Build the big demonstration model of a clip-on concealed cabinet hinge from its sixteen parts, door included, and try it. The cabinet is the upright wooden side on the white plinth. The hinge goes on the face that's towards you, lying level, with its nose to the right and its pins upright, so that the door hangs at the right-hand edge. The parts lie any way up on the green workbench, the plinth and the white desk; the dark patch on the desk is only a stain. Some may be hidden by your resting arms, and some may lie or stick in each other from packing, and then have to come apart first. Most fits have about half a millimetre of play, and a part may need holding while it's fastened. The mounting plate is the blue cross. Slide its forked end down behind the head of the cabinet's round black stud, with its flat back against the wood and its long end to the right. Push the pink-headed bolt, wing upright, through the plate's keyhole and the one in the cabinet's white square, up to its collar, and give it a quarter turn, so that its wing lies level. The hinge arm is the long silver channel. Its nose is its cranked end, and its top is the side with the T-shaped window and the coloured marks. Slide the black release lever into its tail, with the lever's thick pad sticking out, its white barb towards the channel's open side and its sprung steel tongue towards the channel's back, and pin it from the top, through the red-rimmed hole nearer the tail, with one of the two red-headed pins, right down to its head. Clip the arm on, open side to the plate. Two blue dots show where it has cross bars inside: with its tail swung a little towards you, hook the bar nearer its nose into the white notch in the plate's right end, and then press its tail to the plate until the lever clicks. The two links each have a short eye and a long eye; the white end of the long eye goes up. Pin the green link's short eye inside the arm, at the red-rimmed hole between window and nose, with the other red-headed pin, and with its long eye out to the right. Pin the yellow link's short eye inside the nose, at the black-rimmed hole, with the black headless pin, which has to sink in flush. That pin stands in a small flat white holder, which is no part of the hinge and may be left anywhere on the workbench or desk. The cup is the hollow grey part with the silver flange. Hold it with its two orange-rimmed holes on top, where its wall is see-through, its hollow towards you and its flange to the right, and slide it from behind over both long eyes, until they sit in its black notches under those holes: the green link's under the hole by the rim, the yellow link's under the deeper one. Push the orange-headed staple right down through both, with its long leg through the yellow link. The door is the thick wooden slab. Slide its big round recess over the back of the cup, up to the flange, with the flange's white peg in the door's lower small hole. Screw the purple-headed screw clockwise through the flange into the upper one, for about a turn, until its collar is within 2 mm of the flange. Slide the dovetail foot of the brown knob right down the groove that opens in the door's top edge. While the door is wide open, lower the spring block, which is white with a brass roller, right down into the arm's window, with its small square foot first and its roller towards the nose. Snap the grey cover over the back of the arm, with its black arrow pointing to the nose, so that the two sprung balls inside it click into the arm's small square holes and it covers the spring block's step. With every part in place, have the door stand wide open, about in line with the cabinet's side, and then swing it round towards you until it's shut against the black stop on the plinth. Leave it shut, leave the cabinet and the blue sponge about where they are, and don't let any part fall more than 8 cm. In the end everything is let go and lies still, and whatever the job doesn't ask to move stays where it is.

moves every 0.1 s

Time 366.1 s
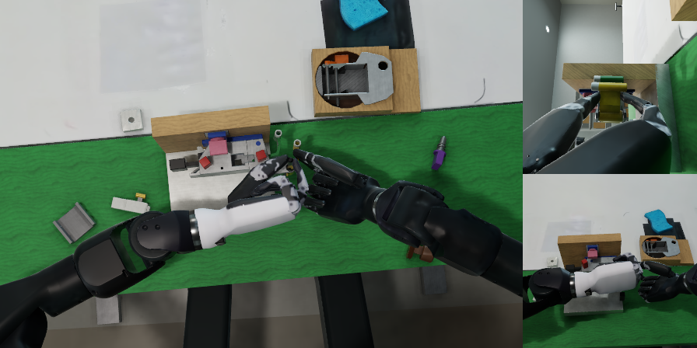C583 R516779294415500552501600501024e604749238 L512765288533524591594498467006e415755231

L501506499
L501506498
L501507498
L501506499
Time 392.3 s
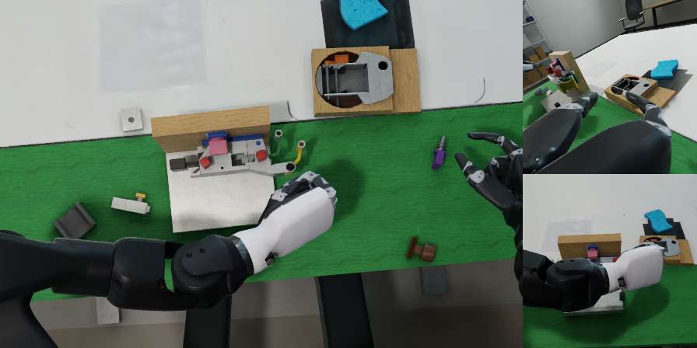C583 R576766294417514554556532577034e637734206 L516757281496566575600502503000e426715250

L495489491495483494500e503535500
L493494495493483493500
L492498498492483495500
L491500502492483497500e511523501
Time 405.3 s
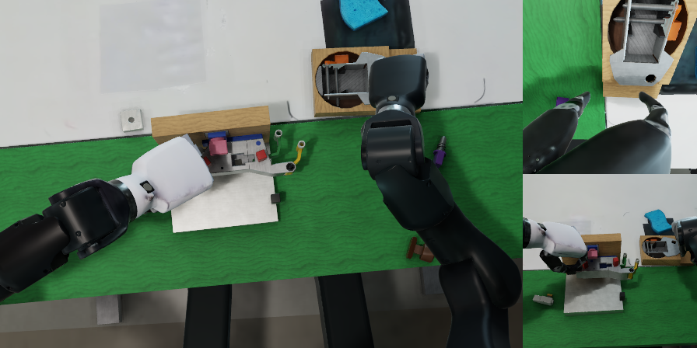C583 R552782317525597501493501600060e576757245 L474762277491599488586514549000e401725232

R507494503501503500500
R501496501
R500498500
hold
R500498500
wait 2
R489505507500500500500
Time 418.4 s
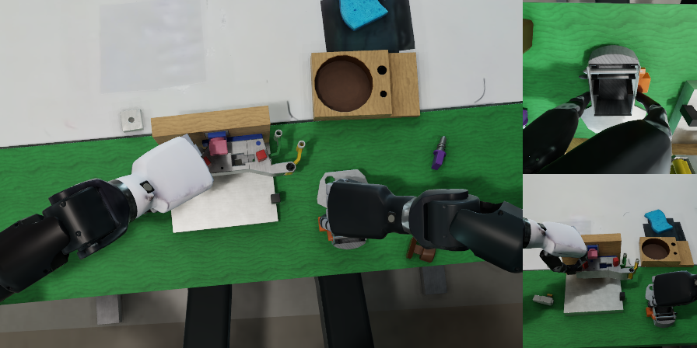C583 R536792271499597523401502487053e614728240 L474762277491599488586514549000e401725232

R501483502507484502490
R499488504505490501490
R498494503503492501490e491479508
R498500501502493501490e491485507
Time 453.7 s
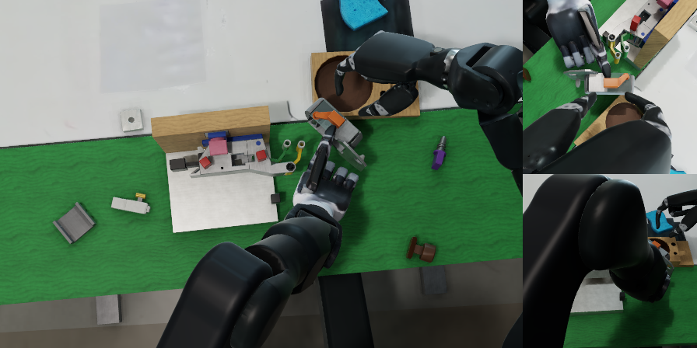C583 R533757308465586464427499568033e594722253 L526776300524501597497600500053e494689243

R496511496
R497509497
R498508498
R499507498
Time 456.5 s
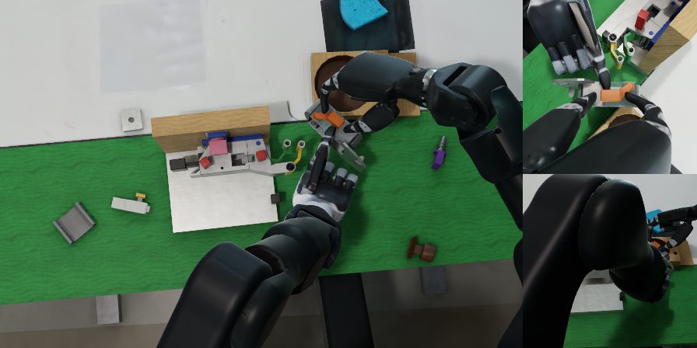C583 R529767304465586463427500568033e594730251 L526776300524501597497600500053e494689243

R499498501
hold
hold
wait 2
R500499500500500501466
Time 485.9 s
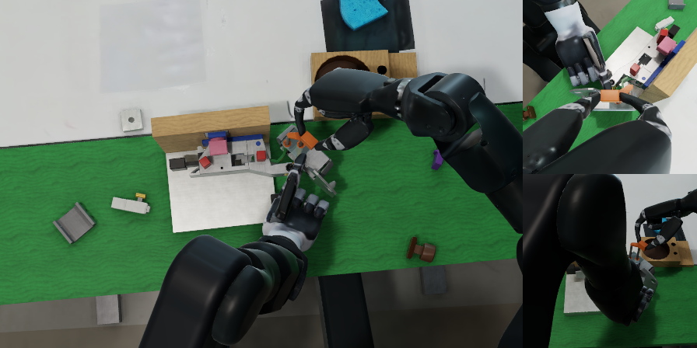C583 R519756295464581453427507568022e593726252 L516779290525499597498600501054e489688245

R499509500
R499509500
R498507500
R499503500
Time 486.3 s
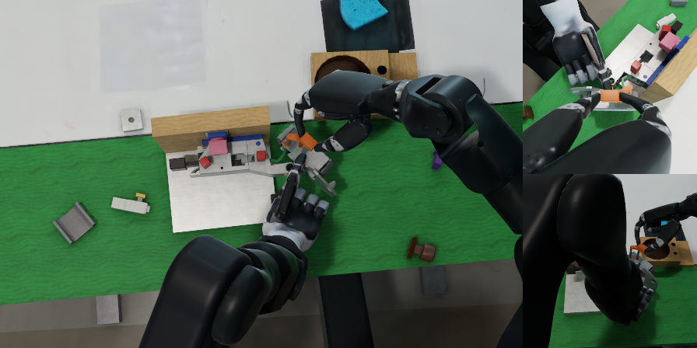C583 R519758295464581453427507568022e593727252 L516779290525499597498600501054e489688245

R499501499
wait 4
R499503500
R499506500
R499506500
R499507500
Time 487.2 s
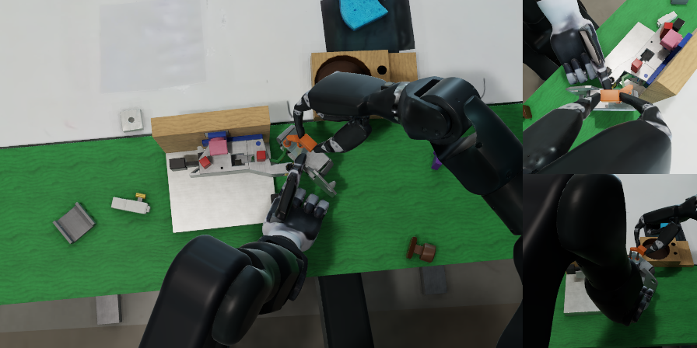C583 R518760295464581453427507568022e593728252 L516779290525499597498600501054e489688245

R499507500
R499506500
R499507500
R499508500
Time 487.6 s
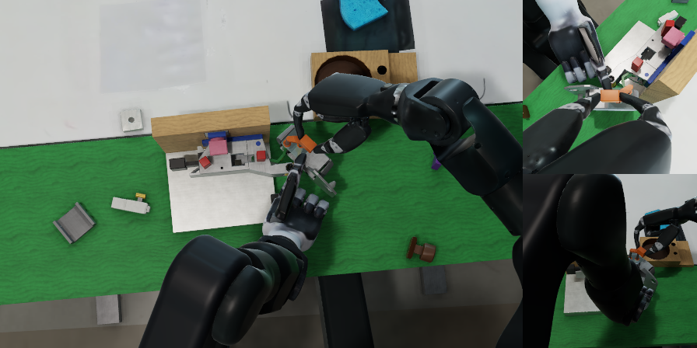C583 R518762295464581453427506568022e593729252 L516779290525499597498600501054e489688245

R499508500
R499510500
R499510500
R499509500
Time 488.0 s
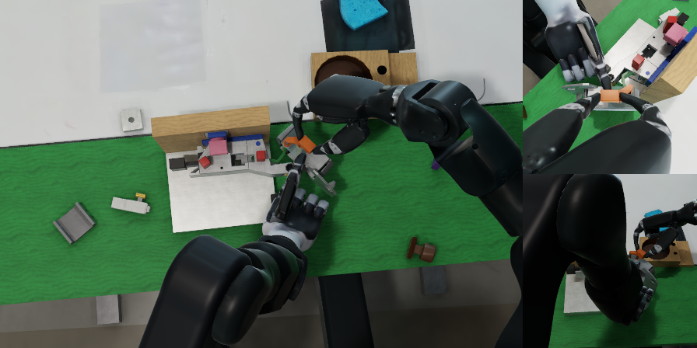C583 R518764295464581453427506568022e593731252 L515779290525499597498600501054e489688245

R499509500
R499510500
R499510500
R500500500
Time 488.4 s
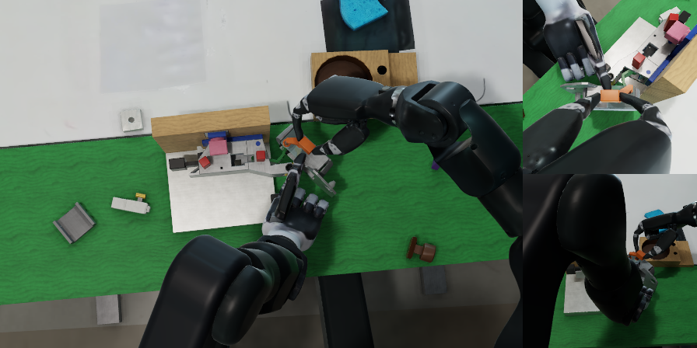C583 R518765295463581454427506568022e593731251 L515779290525499597497600501054e489688245

R500500500500500500490
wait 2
R500504501
R500506501
R499508501
R499510501500501499490
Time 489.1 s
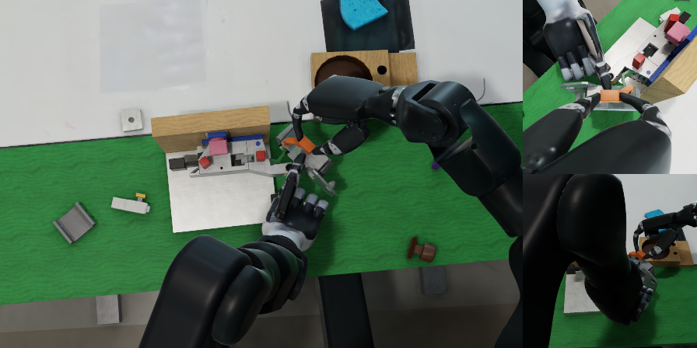C583 R518765295463581454426505567022e593731251 L515779290525499597497600501054e489688245

R500500500500500500490
hold
R500501499
hold
R502501500
R503501499
R503501500
R503501500
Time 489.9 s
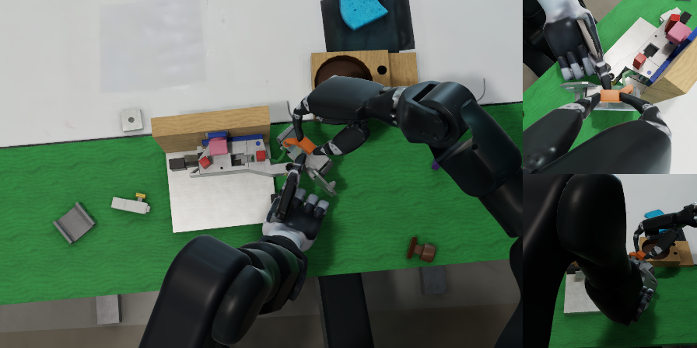C583 R519765295463581454426505567022e593732251 L516779290525499597498600501054e489688245

R502501500
R502501500
R502501500
R502501500
hold
R501504500
R501507500
R501509499
R501511500
R501513500
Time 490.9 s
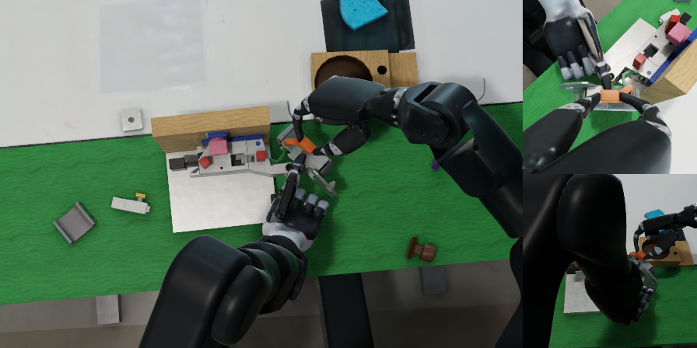C583 R519765295462581454426503567022e593732251 L515779290525499597498600501054e489688245

R500500500500500500490
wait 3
R499502501499501500490
R498503502498502499490
R498503502496502499490
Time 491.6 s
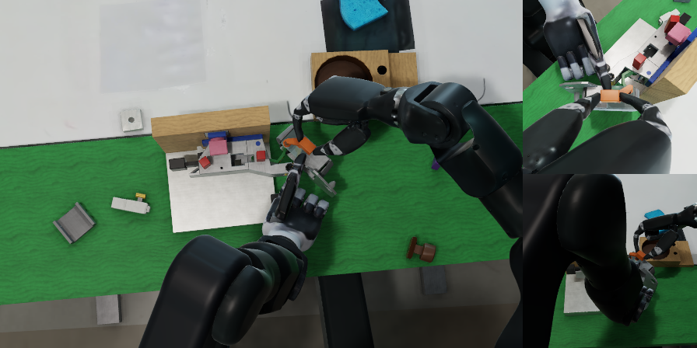C583 R518765295462580454426504567022e593732251 L515779290525499597498600501054e489688245

R498503502494502499490
R498503502496501496490
R497503502498501493490
R497503501502501493490
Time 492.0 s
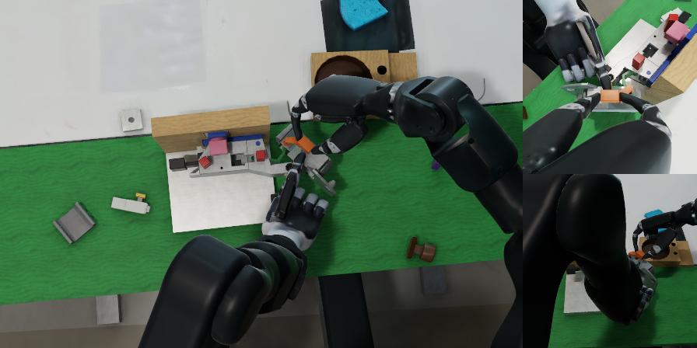C583 R518765295465580451427510567022e591731252 L515779290524499597498600501054e489688245

R498503501506500494490
R499504500507500498490
R500505499506500501490 L502501499
R501506500504501504490 L502501498
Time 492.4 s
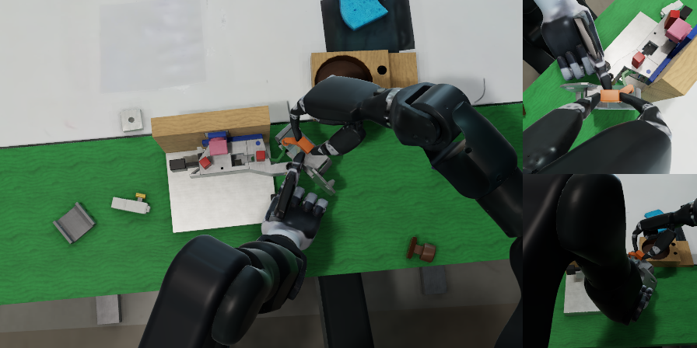C583 R518766295466583456427506568022e593730252 L515778290524499597497600502054e489688245

R501506501501501506490 L501501498
R501505502498501504490 L501501499
R500504502495501502490
R499504502496501499490
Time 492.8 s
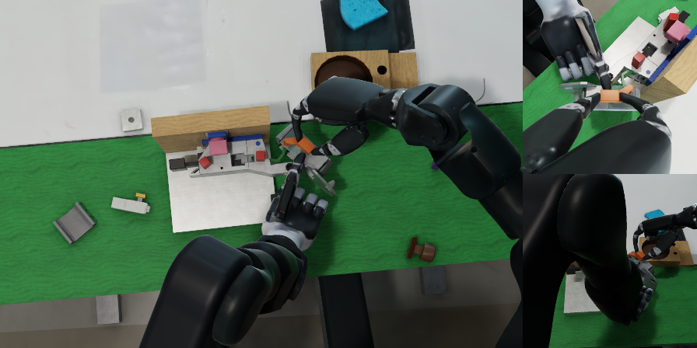C583 R518766295462581455427504568022e593732251 L515779290524499597497600502054e489688245

R499503501499500497490
R499503501
R499503501
R499504501
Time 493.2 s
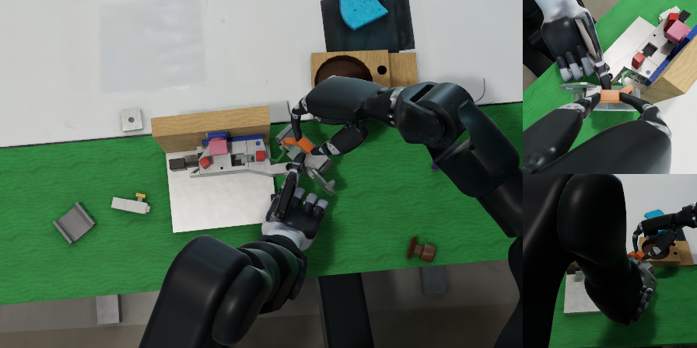C583 R518766295463581454427505568022e593732251 L515779290524499597497600502054e489688245

R499504501
R500504501
R500504500
R500504500
R500504501
R501503500 L501499499
R503502499 L501498499
R503502500 L501498499
R503503500
R502503501
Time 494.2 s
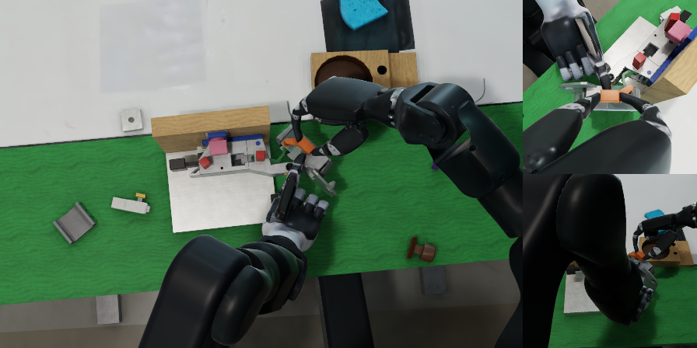C583 R518766294464581454426505567022e593732251 L515778290524499597498600501054e489688245

R502503501
R502503501
R502502501
R502503501
R501503501
R502503501
R502505501
R502508501
R502511500
R503513500
R503515500
R500500500500500500490
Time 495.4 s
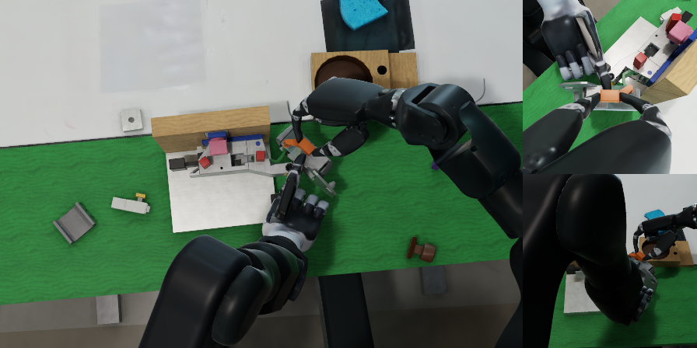C583 R518766294463581454426504567022e593732251 L515779290524500597497600501054e489688245

hold
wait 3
R501501499 L499500502
R502501499 L499500502
R502501499 L499500502
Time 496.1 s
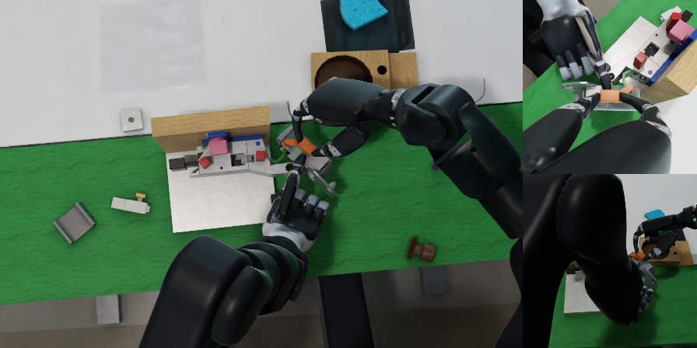C583 R518766294463581454426505567022e593732251 L515778290524500597498600501054e489688245

R502501499 L499499502
R502501499 L499499503
R501501499 L499499502
R501501500 L499500502
L499499502
R501501500 L499499502
R501501499 L499499503
R501501499 L499499502
L499499502
L499500502
L499500502
L499499502
L499499502
L499499502
L499499503
L499499502
L499500502
L499500502
L499499502
L499499502
L499499502
L499499502
L499499502
L499499502
R501503500 L499499502
R501506500 L499500502
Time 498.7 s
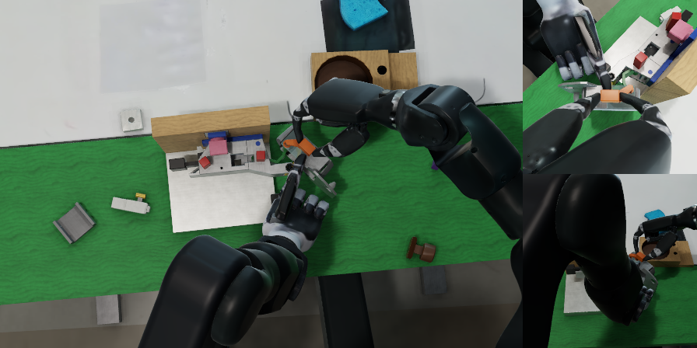C583 R518766294463581454426504568022e594732251 L515778290525500597498600501054e489688245

R500508500
R501510500
R501512500
R501515500
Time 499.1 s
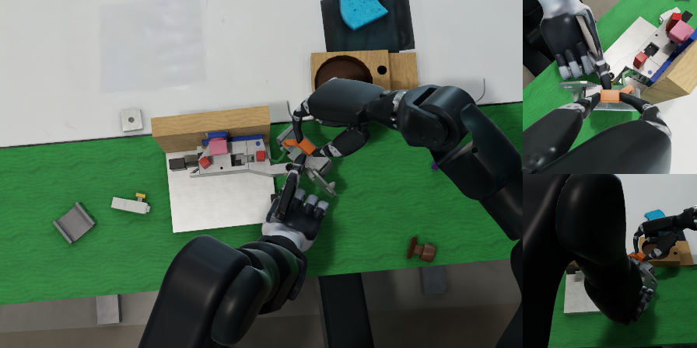C583 R518767294462581455426503567022e594733251 L515779290525500597497600501054e489688245

R500500500500500500490
R500500500
hold
hold
R500500500
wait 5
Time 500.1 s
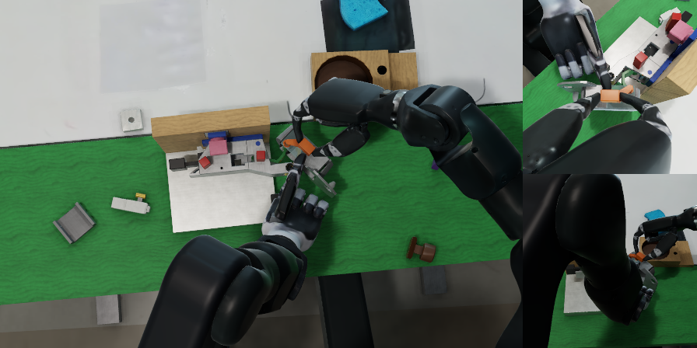C583 R518767294462581455426503567022e594733251 L515779290525500597497600501054e489688245

L499500500500500500517
L499500500500500500517
L500500500500500500514
hold
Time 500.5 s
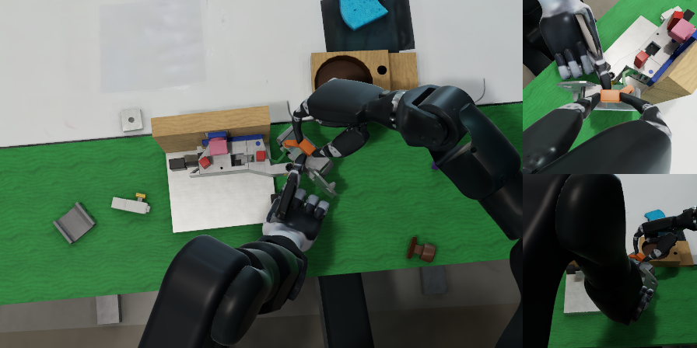C583 R518767294463581455426503567022e594733251 L516779290525500597498600500059e489688245

R500498500
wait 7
L498499497
L498499494
L498498494
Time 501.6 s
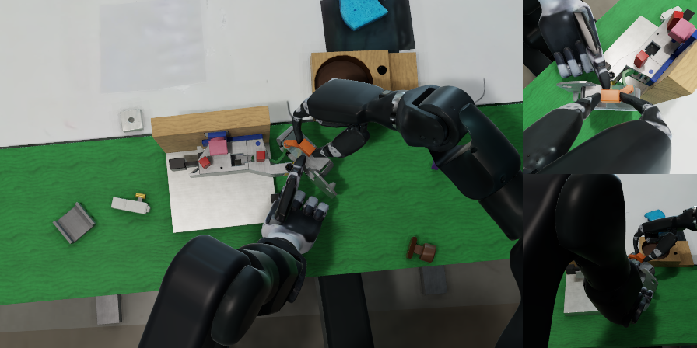C583 R518767294463581454426504567022e594733251 L515779289525500597498600501059e489688245

L498498493
L498497492
L499496493
L499497496
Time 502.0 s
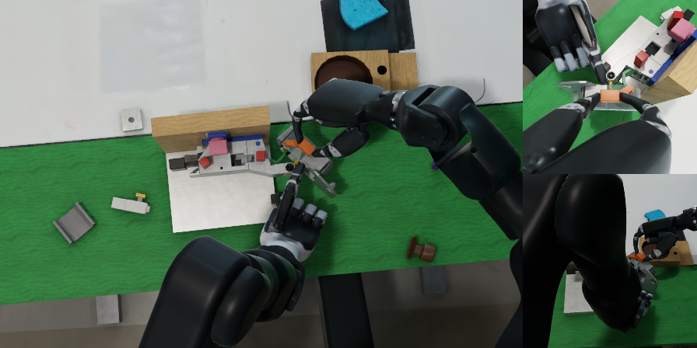C583 R518767294463581454426504567022e594733251 L515779286525501597498600500059e489687245

L500498499e505497497
Le505498497
L500497501
L500498501
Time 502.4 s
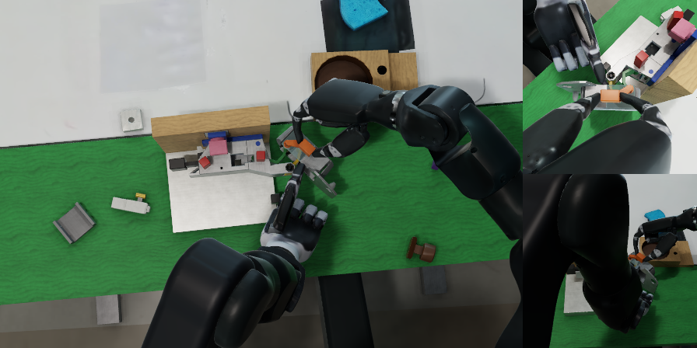C583 R518767294463581454426504567022e594733251 L515778286525500597498600500060e490686244

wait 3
R500502501
R500504501
R500506500
R500508500
R501508500
R501509500
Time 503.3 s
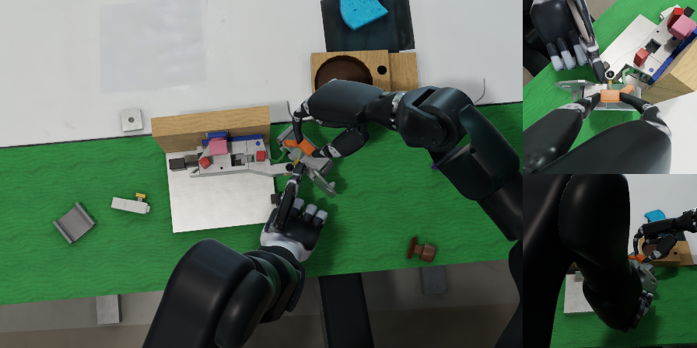C583 R518769294462580455426503568022e594734250 L515778286525500597498600500060e490686244

R501509500
R500510500
R501509499
R501508499
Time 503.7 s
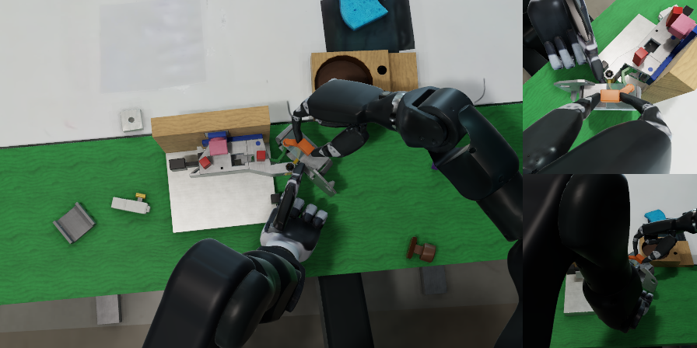C583 R518769295461580455426502568022e593735250 L515778286525500597498600500060e490686244

R501508499
R501508499
R501508499
R501508499
R501508499
R502508499
R502510499
R501512498
R501512498
R502511498
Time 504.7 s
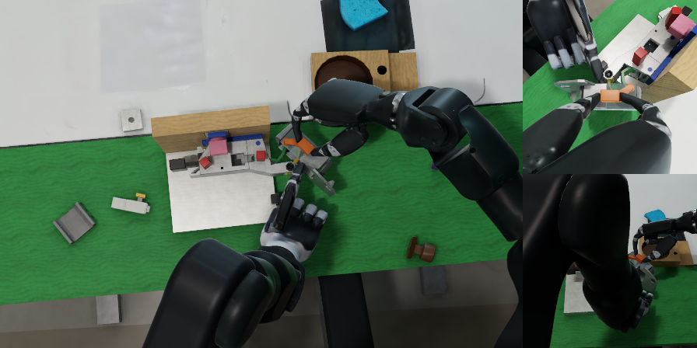C583 R518769295460580455426502568022e593735250 L515778286525500597498600500060e490686244

R502511498
R502511498
R502511498
R501511498
R501511498
R502511498
R502508498
R502504498
R501504498
R502505498
R502505499
R502505499
R502505499
R502505499
R501505498
R501505498
R501504499
R502505499500500499518
R501505499500500499518
R501505499500500499514
R501504499
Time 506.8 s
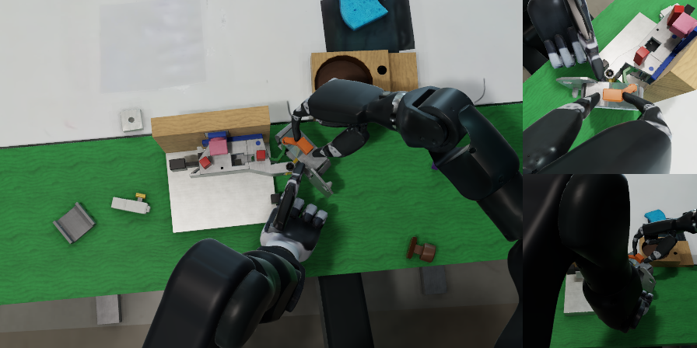C583 R519770295461581455426502567028e593735250 L515778286525500597498600500060e490686244

R500504499
R500504499
R500504499
R500504499
R500504499
R500504498
R500504498
R500504499
R500504499
R500504499
R500504499
R502503501
R504501503
R503501503
R504500504
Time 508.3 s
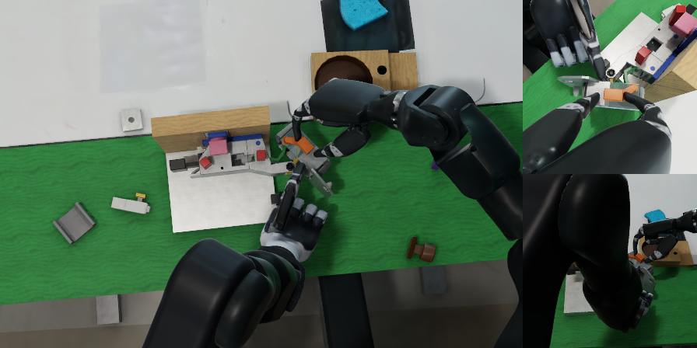C583 R519769295462581455425502566029e593734250 L515778286525500597498600500060e490686244

R500500500
R500500500500500500500
hold
hold
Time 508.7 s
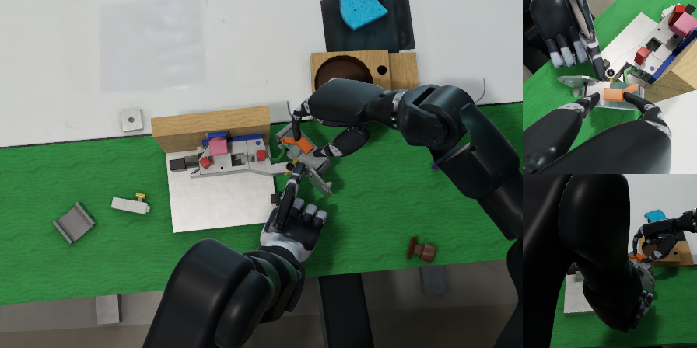C583 R519769295462581455426503567029e593734250 L515778286525500597498600500060e490686244

hold
R500498500500500500506
R499496499500500500506
R499497499500500500505
R499497500
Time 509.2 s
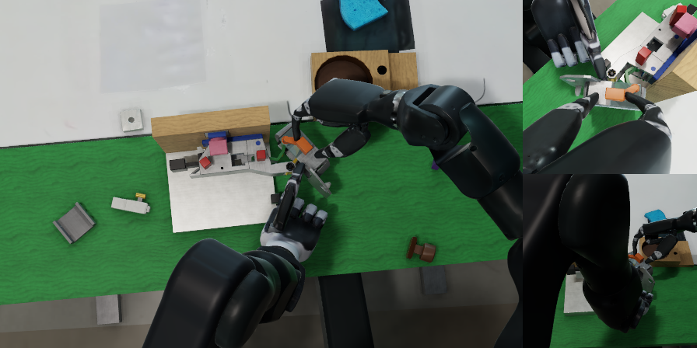C583 R519769295463581455425503566032e593734250 L515778286525500597498600500060e490686244

R499497500
R499498500
R498498500
R498498500
R499498500
R499497501
R499498500
R499498500
R499498500
R498498500
R499498500
R499497500
R499498501
R498498500
R498497500
R499497500
R499498501
R499498500
R498497500
R499498500
R499498500
R499498500
R498498500
R499495501
R499492501
R499491501
R498490501
R498488501
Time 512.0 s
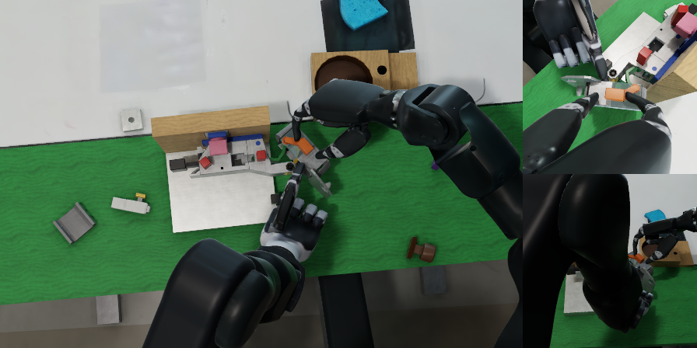C583 R519769294464581454425505566033e593733251 L515778286525500597498600500060e490686244

R498489501
R499487502
R499486502
R498487502
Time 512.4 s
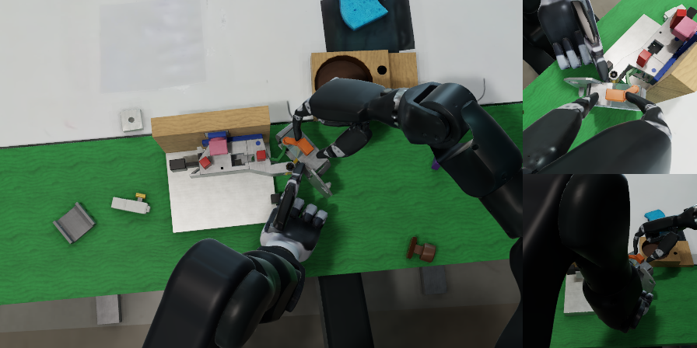C583 R519767294464581454425505566033e593732251 L515778286525500597498600500060e490686244

R498490502
R498492501
R498493501
R498493501
R498493501
R498493501
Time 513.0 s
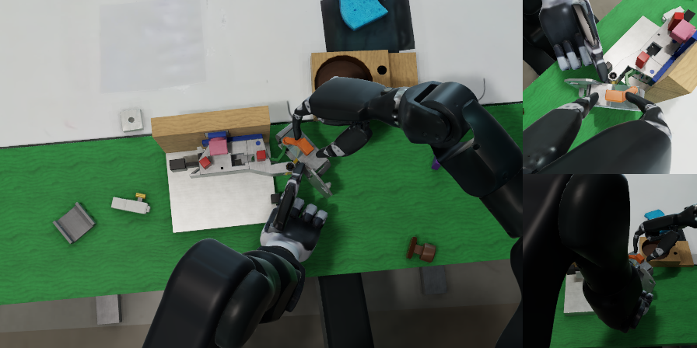C583 R519766294464581454425504566033e593732251 L515778286525500597498600500060e490686244

R499495501
R499497501
hold
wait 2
R503492502 L496498490
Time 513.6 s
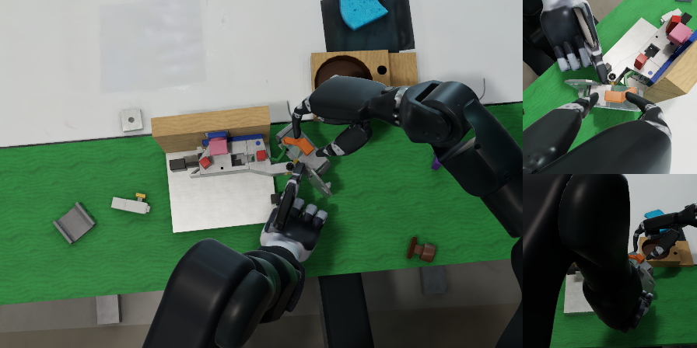C583 R519765294463581454425504566033e594731251 L515778286525500597498600501060e490686244

R506485503 L493496481
R516496507506502494500 L487493478
R526511510512503489500 L484490481
R530520508514502488500 L474485489500500501460
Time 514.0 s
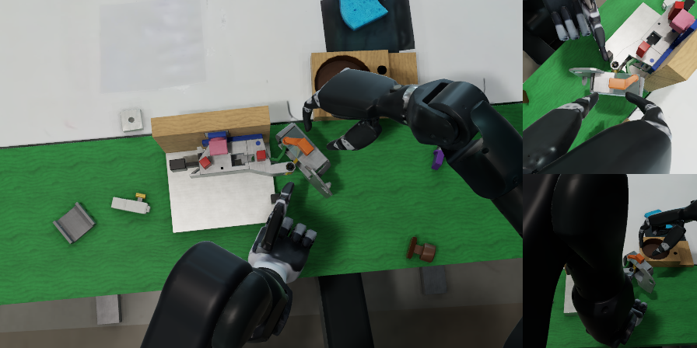C583 R524764297470588463426503567033e597728250 L510775278526501597497600500052e488683243

R531522506512501489500 L467483494500499501460
R529522504510501491500 L466482499500499500478
R528521503510501491500 L466482500
R528521502510500491500 L464482501
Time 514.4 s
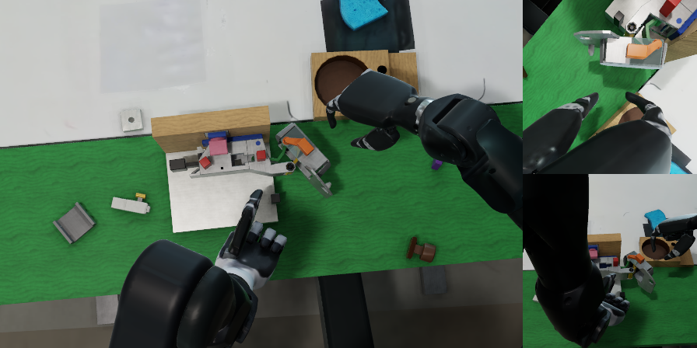C583 R534771299481596478427501568033e603729247 L498769277526501596497600500023e480677244

R527520501510500491500 L464483501
R530521501512498490496 L477489501
R534523499514497488500 L491494501e483497501
R535523496515495488500 L500498501e489500502
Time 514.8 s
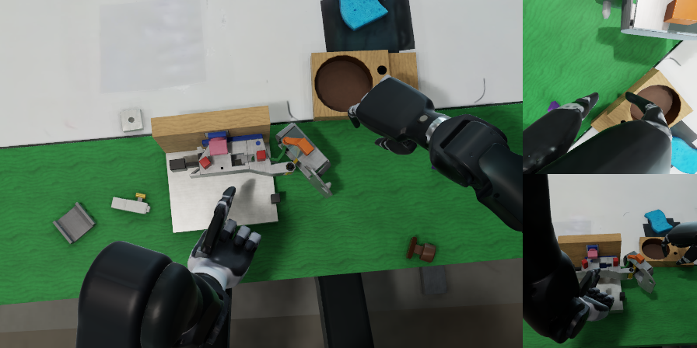C583 R544779300495600496425499566033e610730243 L490765277525500597496600501023e472673243

R534521493515494488500
R533518490514493489500
R530516488514492489500
R527514485514491490500
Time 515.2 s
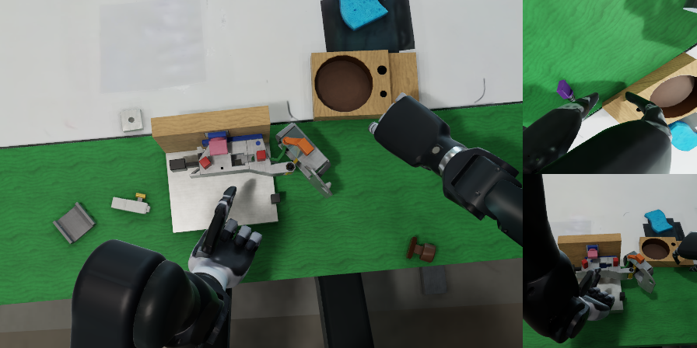C583 R554784298509598519417497556033e618730236 L490765277525500597497600501023e471673244

R524514482513490490500
R521512480511489491500
R517510480509490493500
R514507484507492495500e514504482
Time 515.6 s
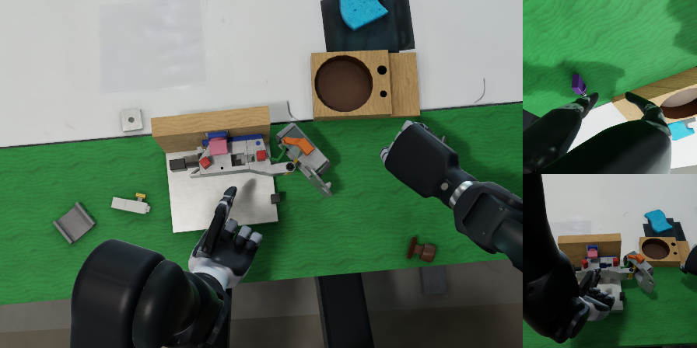C583 R560787293515592537410497544033e624730230 L490765277525500597497600501023e470673244

R511506486505494496500
R508508486503494496500
R505507486502494497500
R504505488502495497500
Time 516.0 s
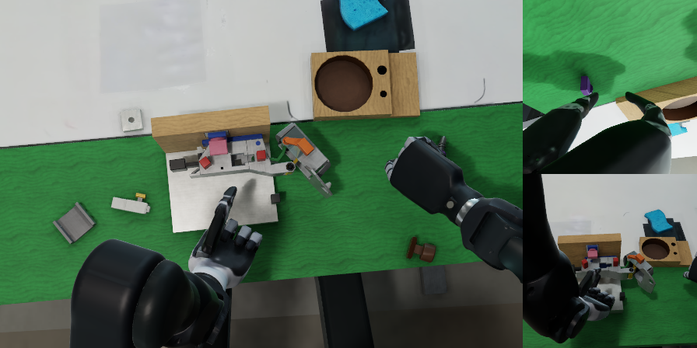C583 R562787289516589543407498537033e627731226 L490765277525500597497600501022e470673244

R505504490503495497500
R504504490503495498500
R504504491502496498500
R504504493
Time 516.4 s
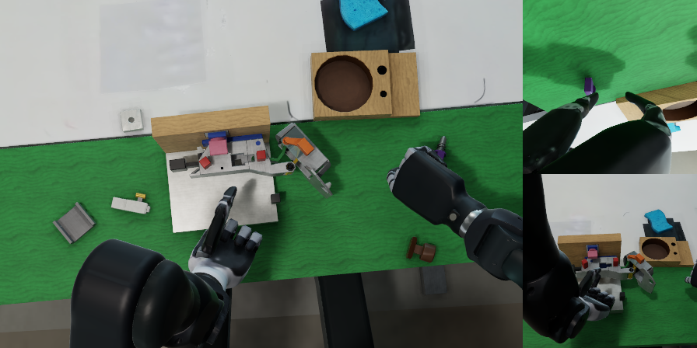C583 R562788286515587547405499532033e629730223 L490765277525500597497600501022e470673244

R503503496
R502503498
R501503498
R501502498
R501503498
R501502498
R501502498
R500502498
R500502499
R501503499
R501503498
R500502498
R500502498
R501503499
R501503499
R500503498
R500502498
R500502498
R501503499
R501503499
R501502498
R500502498
R500503499
R501503499
R512507506500498499500
R523512513500496499500
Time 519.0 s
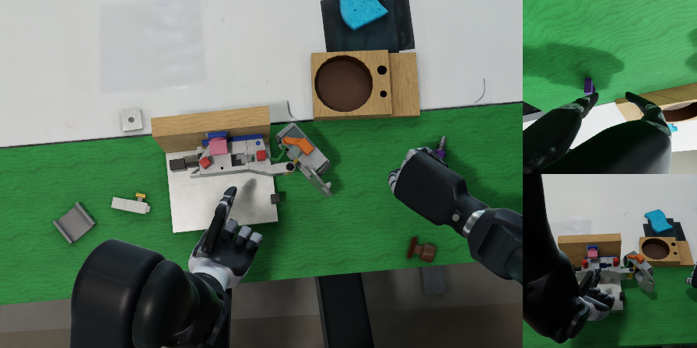C583 R564789287513587548404498529033e629730223 L490765277525500597497600501022e470673244

R525512513
R524512511499499498500
R519512509499497499500
R518512508
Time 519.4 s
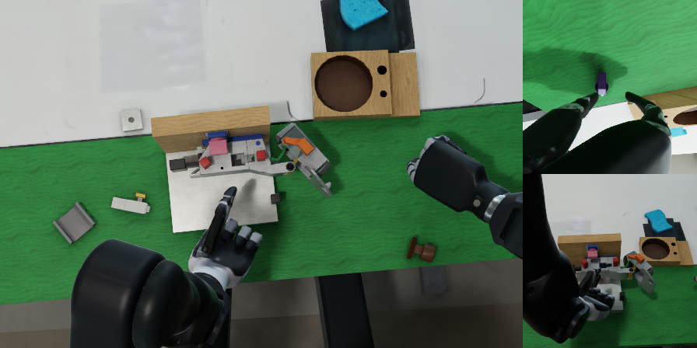C583 R571792292512587548404498527033e630729222 L490765277525500597497600501022e470673244

R512513506e497495505
R505514503e496496507
R502508506
R498499509
